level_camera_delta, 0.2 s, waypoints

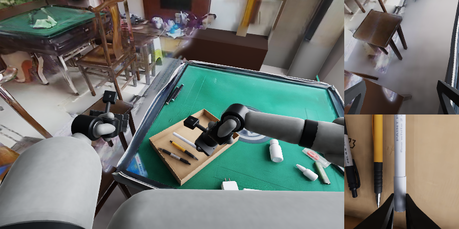R 101 566 369, -28 94 21, 62 1 78, 13. L -245 501 465, -13 66 74, 98 20 -1, 89. Base. Camera 605, -1 72 70, 100 1 0

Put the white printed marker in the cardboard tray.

R499505498499500500487 L500500500 B500500500
